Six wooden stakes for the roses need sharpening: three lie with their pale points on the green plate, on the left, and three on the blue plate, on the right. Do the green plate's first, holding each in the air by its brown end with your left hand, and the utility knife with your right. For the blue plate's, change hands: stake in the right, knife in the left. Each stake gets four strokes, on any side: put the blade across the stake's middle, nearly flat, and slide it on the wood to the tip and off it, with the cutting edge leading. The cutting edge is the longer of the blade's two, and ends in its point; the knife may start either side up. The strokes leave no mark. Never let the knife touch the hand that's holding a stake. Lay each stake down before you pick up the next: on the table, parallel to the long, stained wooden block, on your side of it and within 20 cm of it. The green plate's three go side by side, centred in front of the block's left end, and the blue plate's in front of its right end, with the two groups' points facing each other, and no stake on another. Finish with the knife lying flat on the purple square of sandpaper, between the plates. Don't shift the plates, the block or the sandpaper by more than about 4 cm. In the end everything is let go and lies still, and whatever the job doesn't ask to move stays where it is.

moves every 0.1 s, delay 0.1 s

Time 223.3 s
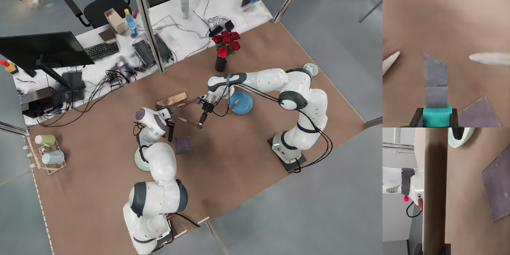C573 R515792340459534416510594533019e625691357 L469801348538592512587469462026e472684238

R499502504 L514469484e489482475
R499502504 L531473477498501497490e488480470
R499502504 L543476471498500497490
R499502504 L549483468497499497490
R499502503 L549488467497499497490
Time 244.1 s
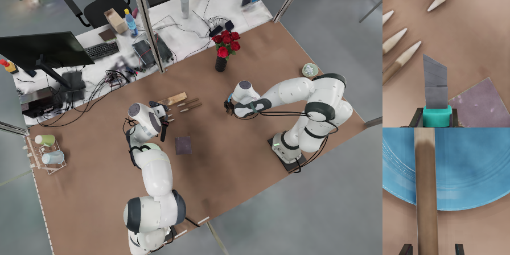C573 R576825380494599490579498439041e643674337 L460782344529595511590477462026e470678227

R498511506
R499510506
R500508505
R499504504
R498500502
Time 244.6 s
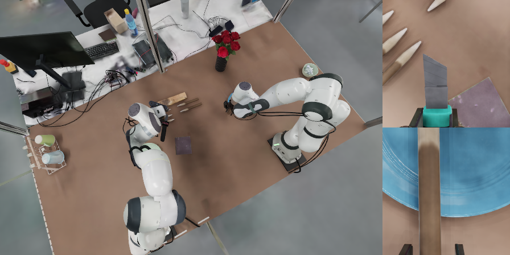C573 R576828381494599492580500440041e641675338 L460782344529595511590477462026e470678227

R498498501
R499497500
R500498499
R501498498
R501498498
R501498498
R501498498
R501499498
R501498498
R501499498
R501499498
R501499498
R501499498
R501498499
R501499499
R501499499
R501498499499500500460
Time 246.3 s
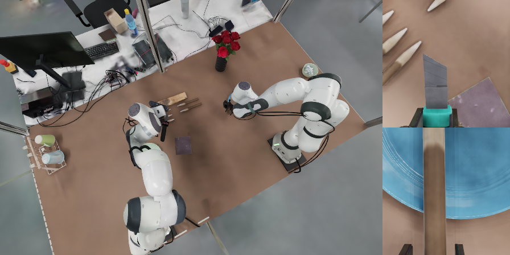C573 R575828382494599492580500440041e640675338 L460782344529595511590477462026e470678227

R501498499500500500460
R501498500500500500461
R501499500500500500478
R502500500500500500482
R502500500500500500482
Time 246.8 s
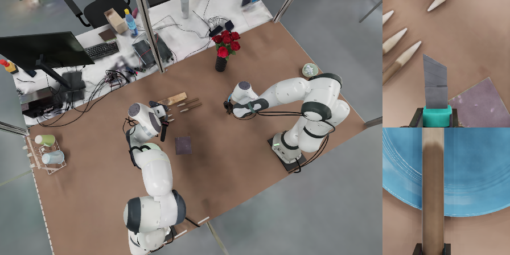C573 R575828382494599491580500440019e641675338 L460782344529595511590477462026e470678227

R502501500500500500482
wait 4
R499483500
R499466500
R497457500501492499490
R495452500502485499490
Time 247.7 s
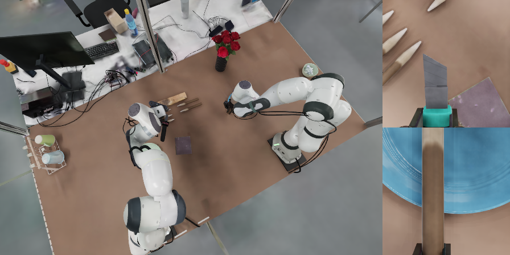C573 R575824381494599491581500441018e643674337 L460782344529595511590477462026e470678227

R489457499504480498490
R482463500505476498490
R474474500505474497490
R466482499505473497490
R461490498506472497490
